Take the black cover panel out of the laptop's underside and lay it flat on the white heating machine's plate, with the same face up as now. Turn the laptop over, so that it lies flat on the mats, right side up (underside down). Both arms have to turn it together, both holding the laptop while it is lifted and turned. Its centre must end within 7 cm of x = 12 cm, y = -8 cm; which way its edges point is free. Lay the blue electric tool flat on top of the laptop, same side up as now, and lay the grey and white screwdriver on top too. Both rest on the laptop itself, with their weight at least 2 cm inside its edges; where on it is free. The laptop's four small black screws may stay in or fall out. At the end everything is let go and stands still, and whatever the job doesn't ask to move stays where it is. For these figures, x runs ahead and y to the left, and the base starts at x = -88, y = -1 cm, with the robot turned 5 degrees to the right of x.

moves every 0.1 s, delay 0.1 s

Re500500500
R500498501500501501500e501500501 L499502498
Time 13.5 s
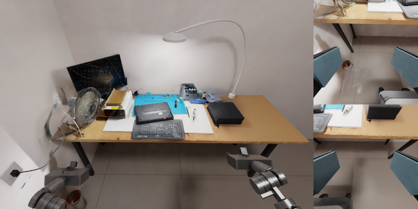C537 R602675365504568574600498497083e603637249 L397685355499565576600500501082e395640236 E500537

R498498502500502503500e501499502 L499502498
R495498503501502504500e502499502
R494497503501502505500e502499502
R493497503500503507500e502499503
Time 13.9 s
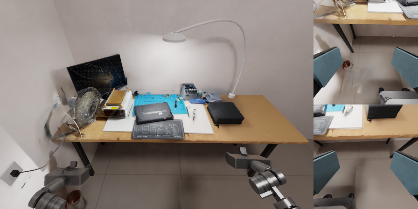C537 R600675365502568574600503494083e604637250 L397685355499565576600500501082e395640236 E500537

R491496504500504509500e502498505
R490496505501505509500e503498505
R489496505500505510500e503498505
R487496505499505512500e503498506
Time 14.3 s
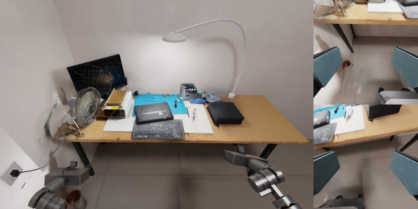C537 R595673367497567574598518488083e605636252 L397685355499565576600500501082e395640236 E500537

R486494505500506513500e504497507
R485495505499507513500e504497506
R484496504498507514500e504497508
R483494505499507515500e505497507
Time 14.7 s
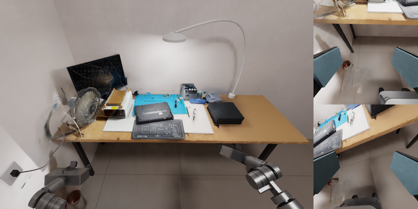C537 R588672369490567573590538477083e606635255 L397685355499565576600500501082e395640236 E500537

R483495504498508515500e505497507
R482495503496508516500e505496509
R481495503496508517500e505496509
R482495503496509517500e505496508
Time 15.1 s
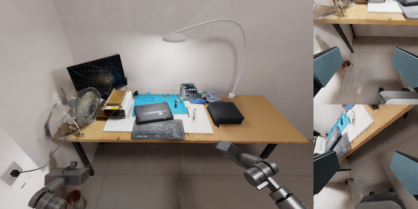C537 R580670370482568571574557464083e608634258 L397685355499565576600500501082e395640236 E500537

R481496501494510517500e505495509
R481496500494510518500e505495509
R481497500493510518500e505495509
R481498498492510518500e505494510
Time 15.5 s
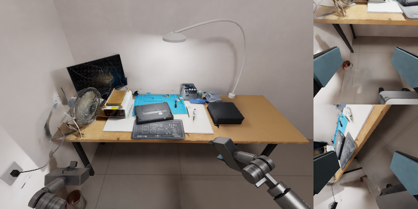C537 R571669370474568568549570448083e610632262 L397685355499565576600500501082e395640236 E500537

R481497498492511518500e506494510
R482499497490511517500e505494510
R482499497489511517500e505493511
R483498496489512517500e505493510
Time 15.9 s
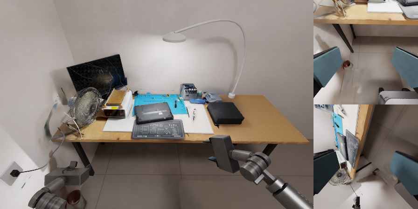C537 R562668369465570563518571432083e612629266 L397685355499565576600500501082e395640236 E500537

R484500494488513516500e505494509
R484501493487513516500e505493509
R485501493487513516500e506493509
R486501493486513515500e506493509
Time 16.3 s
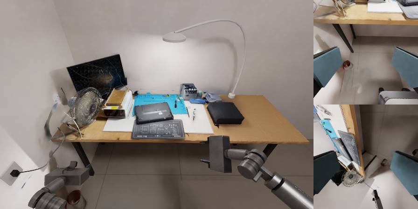C537 R555669366459572556486556418083e614626270 L397685355499565576600500501082e395640236 E500537

R487502492486513514500e505493509
R488502491486514513500e505493508
R490504490484514513500e506493508
R491504490484514512500e505492508
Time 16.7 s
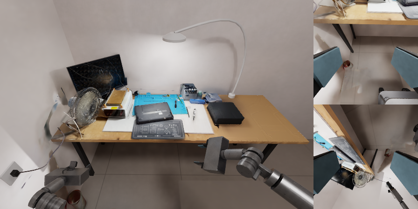C537 R548670361454575548459530414083e616624273 L397685355499565576600500501082e395640236 E500537

R492504490485515511500e505493508
R492504490484515511500e505493507
R494505489484515510500e505492508
R495505489484515509500e505492507
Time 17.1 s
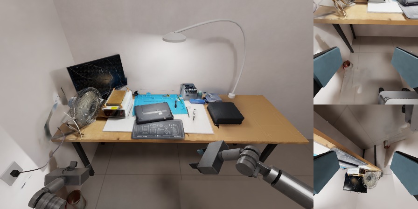C537 R545672356451578540437500422083e618621277 L397685355499565576600500501082e395640236 E500537

R496505489484515508500e504493507
R496504490485515507500e504493507
R498505489485515506500e504493506
R499505489485515506500e504493506
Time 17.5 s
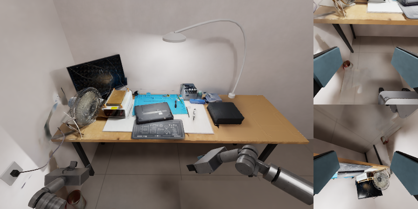C537 R543674351450581532423475442083e620618280 L397685355499565576600500501082e395640236 E500537

R499505490485514506500e504493506
R500505490486514504500e503493506
R501504491487514504500e503494505
R501505491487513504500e503494504
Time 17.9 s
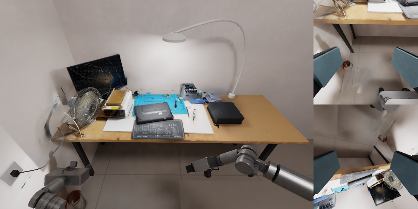C537 R542677347449583524415458467083e621615282 L397685355499565576600500501082e395640236 E500537

R502505491487513503500e503494505
R502504492488512502500e502494504
R502503493490511502500e502495504
R502503493490511502500e503495503
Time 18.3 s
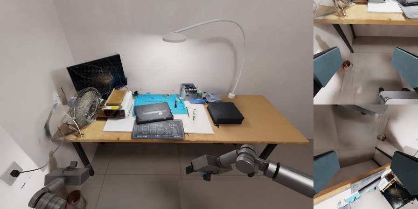C537 R543679343450585518414450492083e622613283 L397685355499565576600500501082e395640236 E500537

R503504493491510501500e502496503
R502503495492509501500e502496503
R502502495493508501500e501497503
R502501496494507500500e501497502
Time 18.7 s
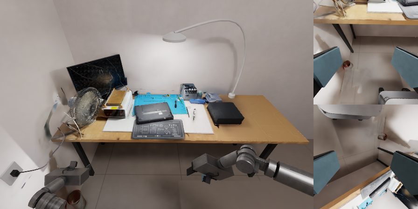C537 R543680340450586514415449510083e623611284 L397685355499565576600500501082e395640236 E500537

R502502496495506500500e501497502
R501501498496504500500e501498501
R502501498497503500500e500499501
Re501499500
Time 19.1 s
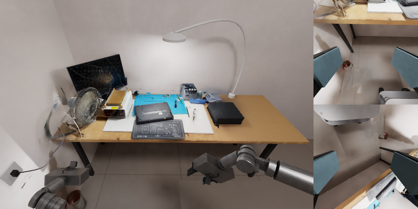C537 R544681339451586512416450519083e623611285 L397685355499565576600500501082e395640236 E500537

Re501499500
hold
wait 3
L505498503501501500500e499500502
L518495510504505500500e497500505
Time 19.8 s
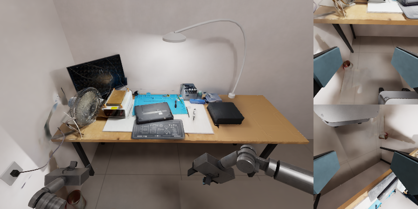C537 R544681338451587512416450520083e623610285 L398685355499565576600500501082e394640237 E500537

L536491517507511500500e494499509
L553488521509516499500e491499513
L567486519511520498500e489498517
L579486511512524498500e488497518
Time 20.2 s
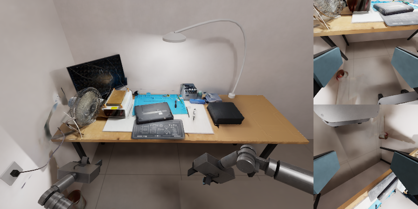C537 R544681339451587512416450520083e623610285 L420680363519553583598499478082e391639241 E500537

L588489499512527498500e487496520
L590493485510529497500e487496521
L587498470508530497500e488495520
L578503457506529496500e488494519
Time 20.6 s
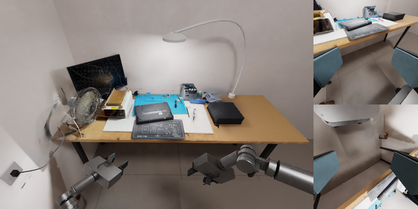C537 R544681339451587512416450520083e623610285 L458676357555538574580502440082e386638249 E500537

L567509448503529497500e489494518
L552512446501526499500e490494516
L537511450500521499500e492495512
L524510459500516499500e494496509
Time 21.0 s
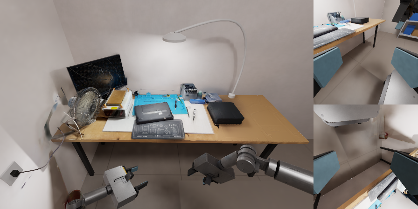C537 R544681339451587512416450520083e623610285 L482680335581534549551501414082e382636255 E500537

L512507476500510499500e497498506
L504503491499504500500e499499502
hold
hold
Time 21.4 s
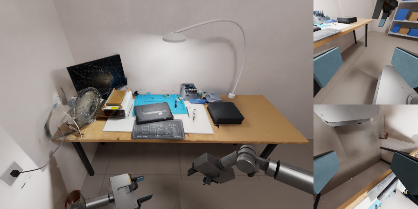C537 R544681339451587512416450520083e623610285 L486682328585534541543500410082e381635257 E500537

hold
hold
B505498503
B509497505
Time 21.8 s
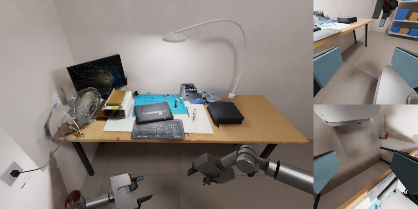C537 R544681339451587512416450520083e623610286 L486681328585534541543500410082e381635257 E500537

B514495506
B517493507
B518492507
B518492507
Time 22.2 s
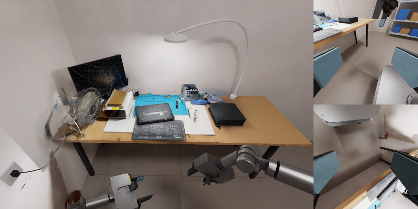C538 R548681342451587511416450519083e628611290 L489682331584534542545500410082e386635259 E500537

B518492507
B518492507
B519492507
B519492507
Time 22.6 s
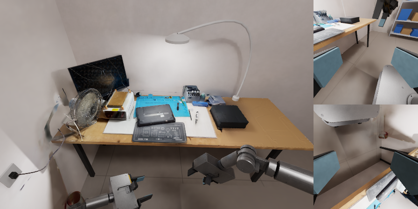C538 R545681340451587511416450520083e625610287 L487681329585534541544500410082e382635258 E500537

B519492507
B518493507
B518493507
B518493507
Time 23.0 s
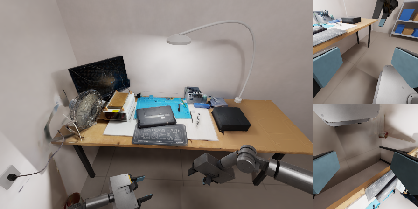C537 R548681342451587512416450520083e628610288 L490682331585534541543500410082e385635260 E500537

B518492508
B518492507
B518492507
B518492507
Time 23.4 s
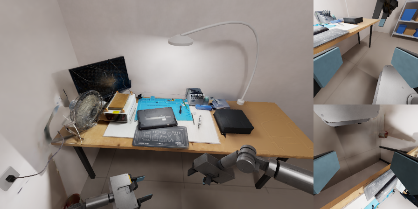C537 R547678340451587511416450520083e626608287 L489679330585534541544500410082e384633259 E500537

B518492507
B518492507
B518492507
B519492508
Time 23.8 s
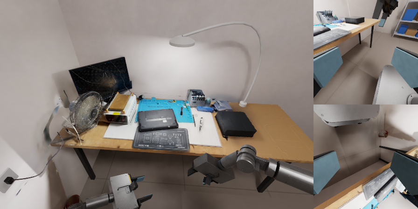C538 R548682340451587511416450520083e628612287 L490683330585534541544500410082e385637258 E500537

B519492508
B519492508
B518492507
B518492507
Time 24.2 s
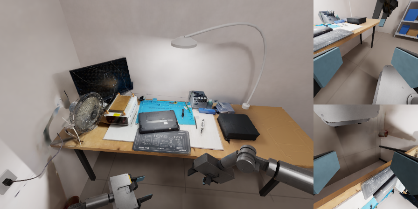C537 R550679343451587511416450519083e630609290 L492680332584534542544500410082e388634260 E500537

B518492507
B518492507
B518492507
B518492507
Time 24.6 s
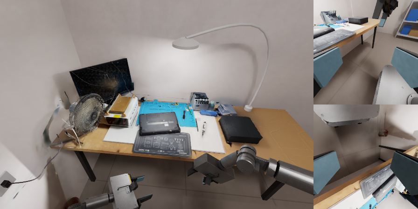C539 R548682341451587512416450520083e627612287 L490683330585534541543500410082e385637260 E500537

B518492507
B518492507
B518492507
B518492507
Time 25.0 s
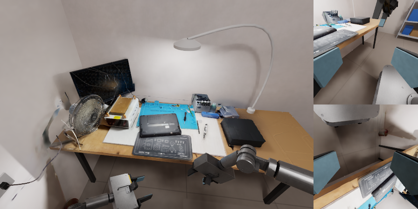C538 R547684341451587511416450519083e626614288 L488685330584534541544500410082e384638258 E500537

B518492507
B518492508
B518492508
B518492508
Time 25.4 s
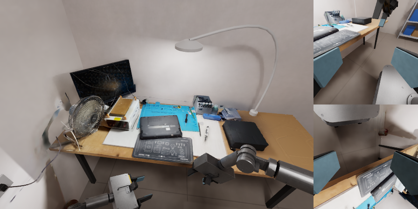C538 R544682342451587512416450520083e623612288 L486683331585534541543500410082e381636260 E500537

B518492507
B518492507
B518492507
B518492507
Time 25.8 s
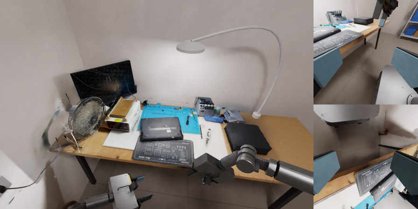C537 R545681342451587512416450520083e624610289 L487681332585534540543500410082e382635261 E500537

B518492507
B518492507
B518492507
B518492507
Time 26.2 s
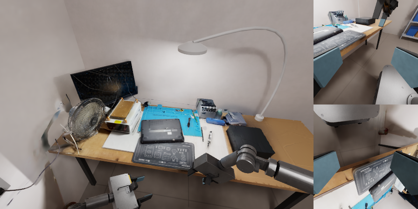C538 R548681342451587511416450519083e627610289 L489681331584534542544500410082e385635259 E500537

B518492507
B518492507
B518492507
B518492507
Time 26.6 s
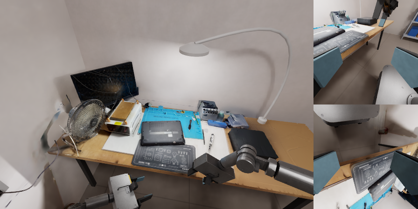C537 R546681341451587512416450520083e625611288 L487682331585534541543500410082e383636260 E500537

B518492508
B518492508
B518492507
B518492507
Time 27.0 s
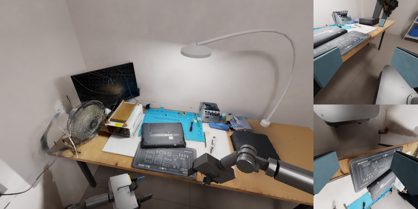C538 R547682342451587512416450520083e627612288 L489683332585534541543500410082e384636261 E500537

B518492507
B518492507
B518492507
B518492508
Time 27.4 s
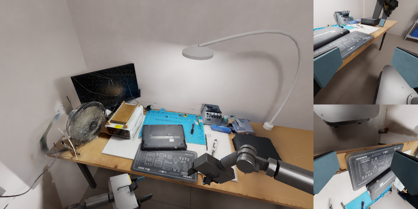C537 R548680342451587511415450518083e629610290 L490681330584534543545500411082e387634257 E500537

B518492508
B518492507
B518492507
B518492507
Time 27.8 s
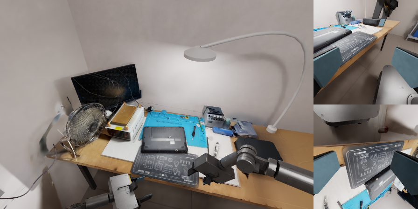C537 R547681343451587511416450519083e626610290 L489681333584534541544500410082e384635261 E500537

B518492507
B518492507
B518492507
B518492507
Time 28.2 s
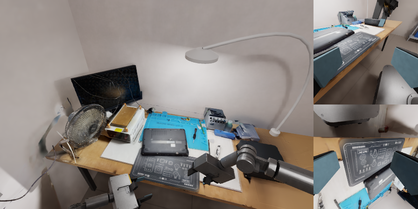C537 R546682336451587512416450521083e625612281 L488683326585534540542500409082e382636256 E500537

B518492507
B518492508
B518492508
B518492507
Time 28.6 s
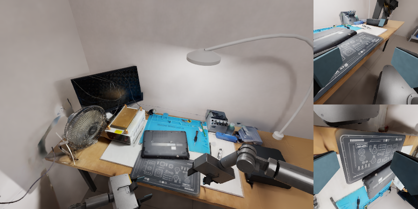C537 R553680344451587511416450520083e633610291 L495681333585534541544500410082e390634262 E500537

B518492507
B518492507
B518492507
B518492507
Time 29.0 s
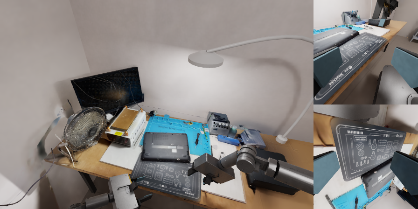C537 R548680342451587511416450519083e628610289 L490681331584534542544500410082e386634259 E500537

B518492507
B518492507
B518492508
B518492508
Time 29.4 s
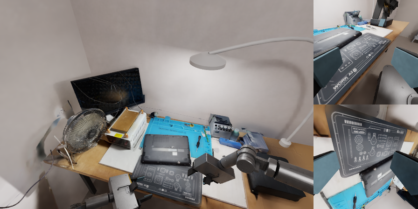C538 R546683345451587512416450520083e625613291 L488684334585534541543500410082e383638263 E500537

B518491507
B518491507
B518491507
B518492507
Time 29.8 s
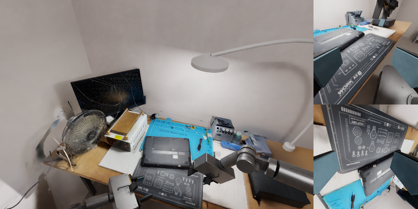C537 R547677346451587511416450519083e626607293 L488678335584534541544500410082e384632263 E500537

B518492507
B518492508
B518492508
B518492507
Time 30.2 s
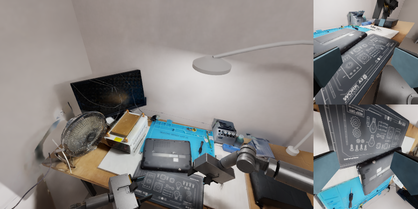C538 R549680338451587512416450520083e628610284 L491681328585534540543500410082e385635257 E500537

B518492507
B518492507
B518492507
B518492507
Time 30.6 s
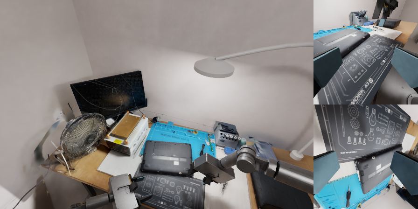C537 R546680340451587512416450521083e625610286 L488681331585534539542500409082e382634262 E500537

B518492507
B517492508
B517492508
B517492507
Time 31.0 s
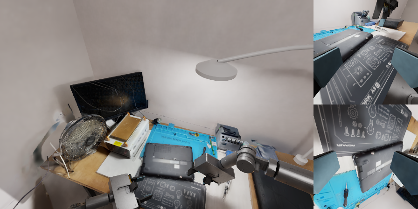C537 R545676341451587511416450519083e626606289 L487677330584534542545500411082e384631258 E500537

B518492507
B518491507
B518491507
B518491507
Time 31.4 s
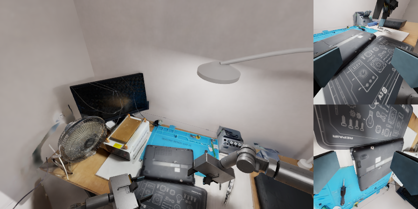C538 R547680342451587511416450519083e627610290 L489681331584534542544500410082e385635259 E500537

B518492507
B518492508
B518492508
B518492507
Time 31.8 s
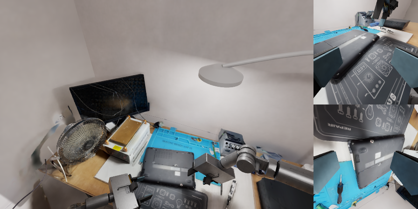C538 R547681341451587511416450519083e627611288 L489682330584534541544500410082e384635258 E500537

B518492507
B518492507
B517492507
B517492507
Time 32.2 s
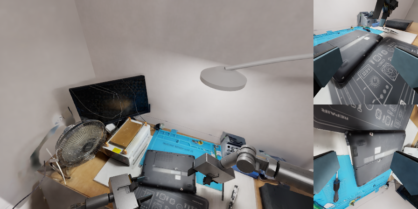C537 R546681339451587511416450519083e626611286 L488682328584534542544500410082e384635256 E500537

B517492507
B518492508
B518492507
B518492507
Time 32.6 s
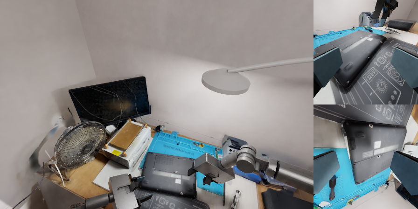C537 R547681342451587512416450520083e627611288 L489682331585534541543500410082e384635260 E500537

B518492508
B518492507
B518492507
B518492507
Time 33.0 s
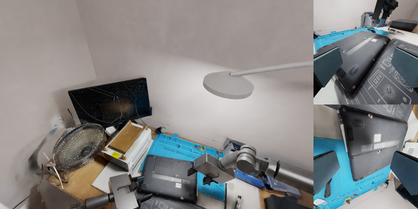C538 R548680342451587511416450519083e628610289 L490681331584534541544500410082e386635259 E500537

B518492507
B518492507
B518493507
B518493507
